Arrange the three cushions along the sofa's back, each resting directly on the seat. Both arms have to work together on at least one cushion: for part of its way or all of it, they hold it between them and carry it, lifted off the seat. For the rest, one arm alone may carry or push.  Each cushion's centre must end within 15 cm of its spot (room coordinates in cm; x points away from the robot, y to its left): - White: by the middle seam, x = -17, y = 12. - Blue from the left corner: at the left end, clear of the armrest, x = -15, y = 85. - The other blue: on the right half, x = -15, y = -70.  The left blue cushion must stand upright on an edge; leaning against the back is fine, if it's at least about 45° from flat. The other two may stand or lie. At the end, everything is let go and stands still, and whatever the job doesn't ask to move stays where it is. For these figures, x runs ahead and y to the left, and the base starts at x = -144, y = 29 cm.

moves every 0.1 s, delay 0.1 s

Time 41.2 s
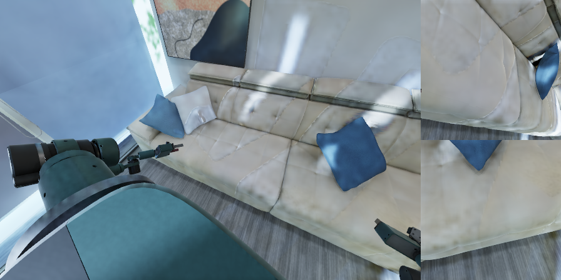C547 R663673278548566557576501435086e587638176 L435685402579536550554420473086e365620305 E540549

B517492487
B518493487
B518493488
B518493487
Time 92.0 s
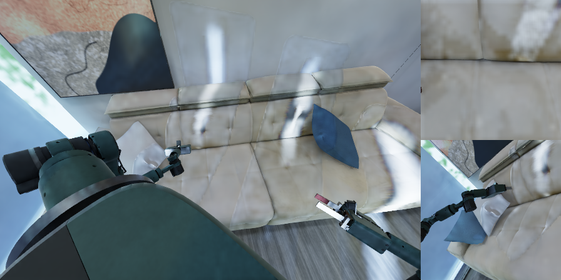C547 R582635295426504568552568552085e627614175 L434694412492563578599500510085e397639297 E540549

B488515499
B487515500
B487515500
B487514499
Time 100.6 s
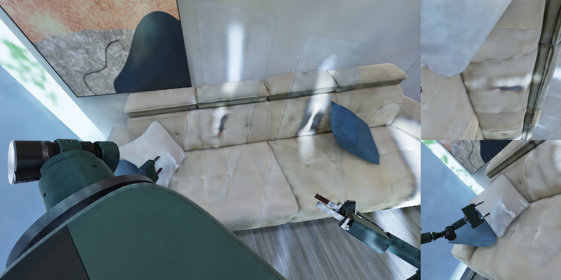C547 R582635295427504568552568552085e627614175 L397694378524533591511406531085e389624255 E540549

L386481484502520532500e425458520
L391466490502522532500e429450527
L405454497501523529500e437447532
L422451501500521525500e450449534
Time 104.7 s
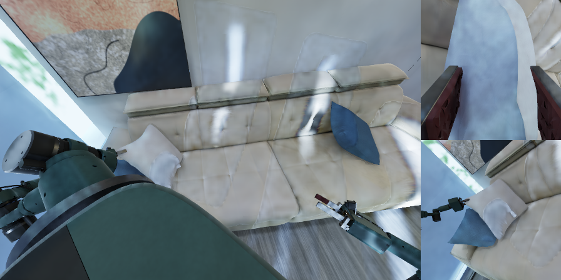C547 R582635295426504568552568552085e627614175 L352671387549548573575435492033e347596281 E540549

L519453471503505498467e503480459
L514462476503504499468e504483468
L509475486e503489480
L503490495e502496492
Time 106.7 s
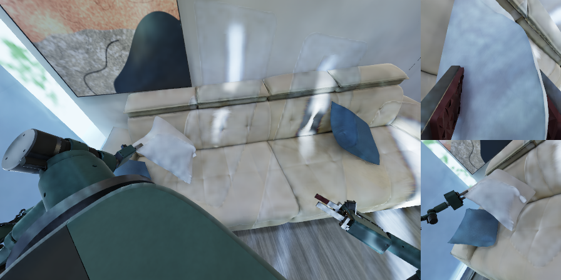C547 R582635295426504568552568552085e627614175 L388657384537533587570429497031e359600256 E540549

L559507490491498491490e519517491
L561503486491501491490e518516493
L565498483490504491490e518515493
L564492481491507492490e518514494
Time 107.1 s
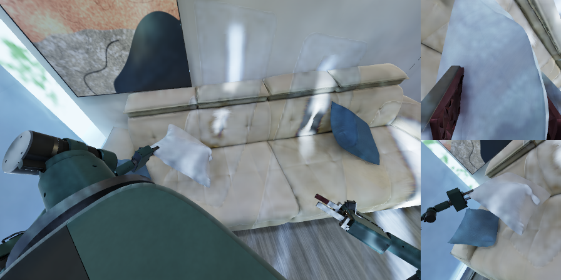C547 R582635295426504568552568552085e627614175 L413660379540540582562422508031e366607252 E540549

L560488479492507489490e517513494
L552484481495507491490e515510495
L542485483496507493490e512508497
L531486487497506494490e509506498
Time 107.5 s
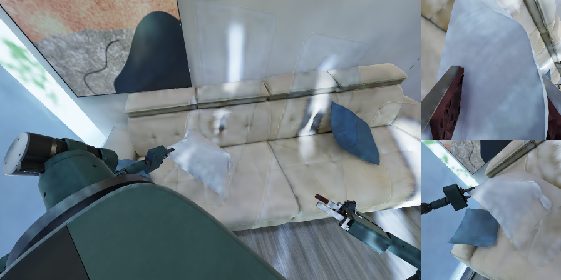C547 R582635295426504568552568552085e627614175 L437654371554543573553416510031e373612250 E540549

L518491493499504497490e505504499
L506497498e502501500
hold
hold
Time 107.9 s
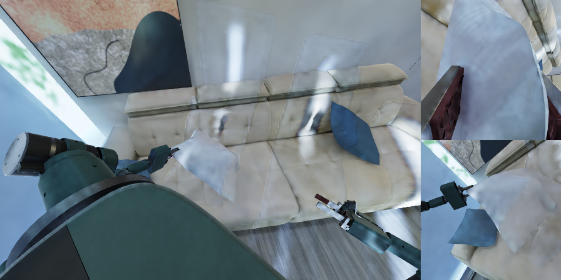C547 R582635295426504568552568552085e627614175 L443651368559542569551414509031e375613249 E540549

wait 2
B502498500
B505494500
B508490500
B511487500
B512486500
B512485500
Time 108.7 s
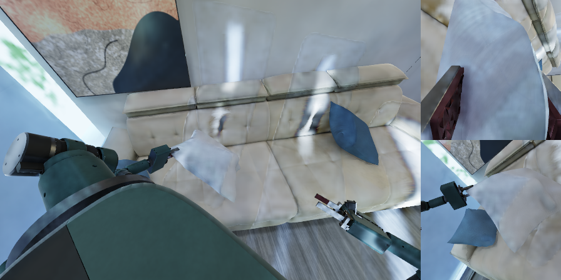C547 R582635295426504568552568552085e627614175 L443651368559542569551414509031e375613249 E540549

B511485500
B511485500
B511485500
B511485500
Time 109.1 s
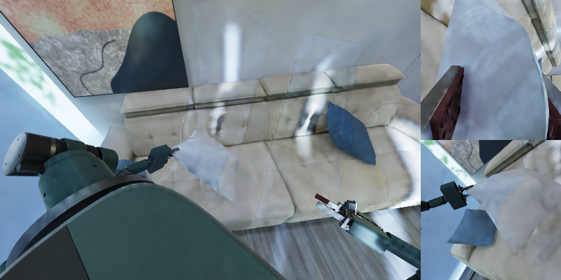C547 R582635295426504568552568552085e627614175 L443651368559542569551414509031e375613249 E540549

B511485500
B511485500
B511485500
B511485500
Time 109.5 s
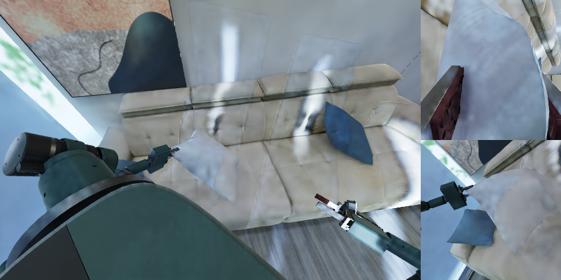C547 R582635295426504568552568552085e627614175 L443651368559542569551414509031e375613249 E540549

B511485500
B511485500
B511485500
B511485500
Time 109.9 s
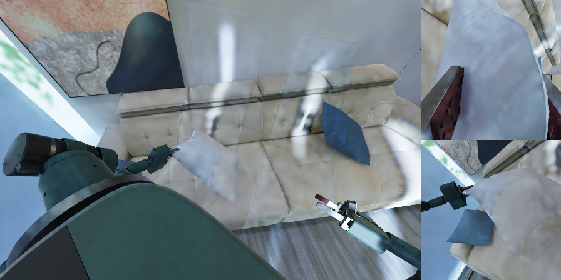C547 R582635295426504568552568552085e627614175 L443651368559542569550414509031e375613249 E540549

B511485500
B511485500
B511485500
B511485500
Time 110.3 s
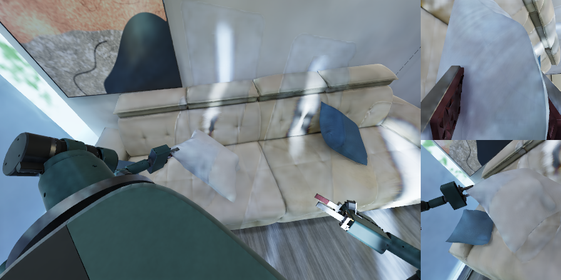C547 R582635295426504568552568552085e627614175 L443651368559542569550414509031e375613249 E540549

B511485500
B512485500
B512485500
B512485500
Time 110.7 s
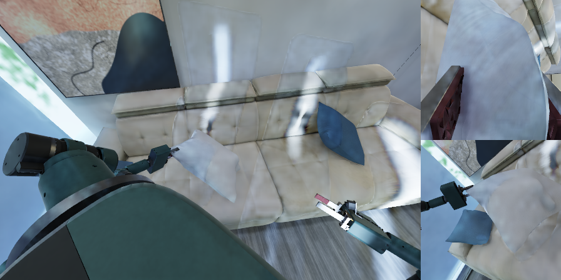C547 R582635295426504568552568552085e627614175 L443651368559542569550414509031e375613249 E540549

B511485500
B511485500
B511486500
B511486500
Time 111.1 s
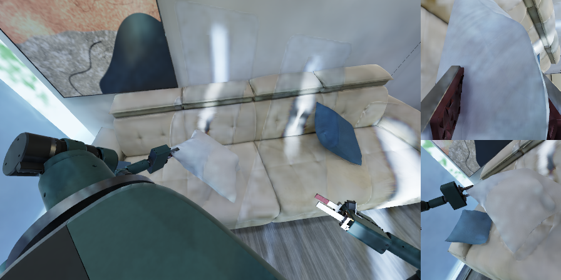C547 R582635295426504568552568552085e627614175 L443651368559542569550414509031e375613249 E540549

B508489500
B505493500
hold
hold
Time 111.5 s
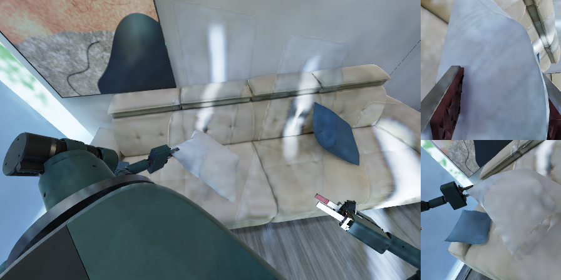C547 R582635295426504568552568552085e627614175 L443651368559542569550414509031e375614249 E540549

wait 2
L502501501500500499490e503502500
L509503505502499496490e507507502
L517506510504498493490e513513505
L525509514505497490490e520520508
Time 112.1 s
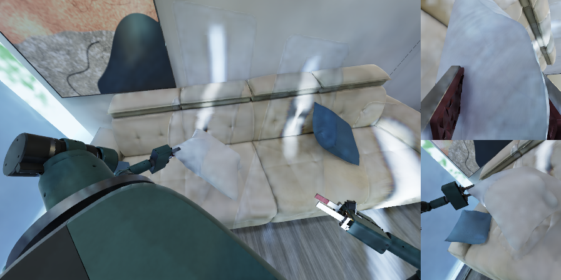C547 R582635295426504568552568552085e627614175 L446652370560538571547412507031e377616250 E540549

L531511518506495488490e527524511
L535512522507493488490e532527514
L541515524507491487490e539528518
L545518524505489488490e543528521
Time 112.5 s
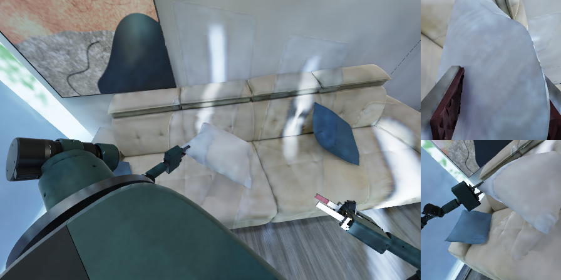C547 R582635295426504568552568552085e627614175 L459658378558520579532405501031e389626255 E540549

L549521523503487490490e549526522
L552523520500487493490e550522525
L558525516498488496490e552518527
L561525510496489499490e551514528
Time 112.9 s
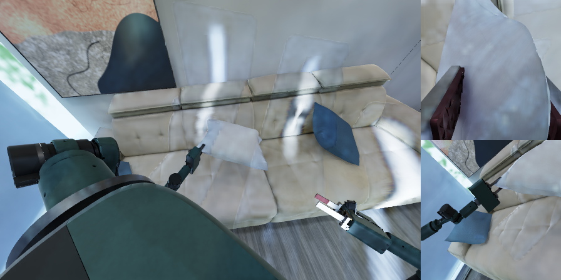C547 R582635295426504568552568552085e627614175 L480668386544512589520402503031e409636265 E540549

L563523503494491503490e550509527
L561521498492493505490e547505526
L557518493492496506490e542501524
L548513491494498507490e536499520
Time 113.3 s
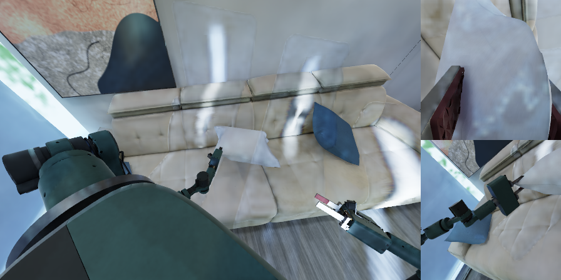C547 R582635295426504568552568552085e627614175 L505679387531523592525404515031e428640275 E540549

L543510490494500507490e531497516
L531506492496500506490e523497512
L517502495498500503490e512498507
L507500498e504499503
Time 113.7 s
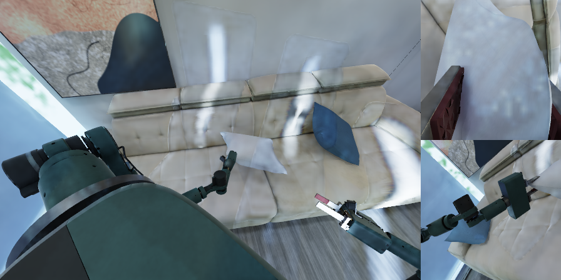C547 R582635295426504568552568552085e627614175 L519683383526532591534409523031e439639282 E540549

L503499500
hold
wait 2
L501509499498500500490e501500502
L499532498494500500490e503500508
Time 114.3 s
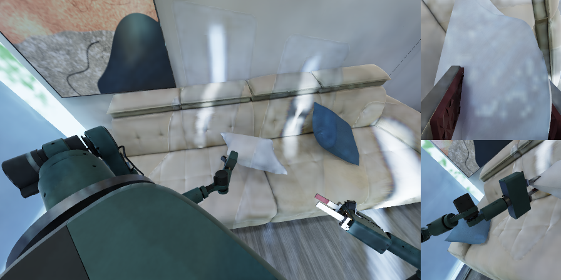C547 R582635295426504568552568552085e627614175 L520684383526533591534409524031e441639283 E540549

L494557497489499499490e505500515
L486572495486496499490e507499520
L480571494486495500490e508498521
L479560493487495501490e507498518
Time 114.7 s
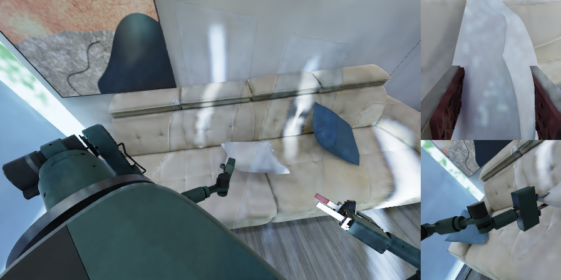C547 R582635295426504568552568552085e627614175 L517707381523547585527413541032e443638288 E540549

L485538495492497501490e504499512
L495513498497499500490e501500504
L499503499
L499502499
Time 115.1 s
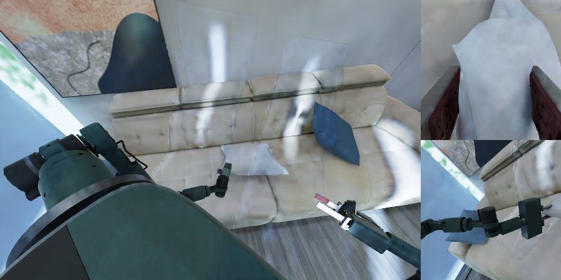C547 R582635295426504568552568552085e627614175 L513719380521555581527417549032e445638293 E540549

L499502499
L499502499
hold
L500501499500500500540
L500501499500500500540
L500500500500501501540
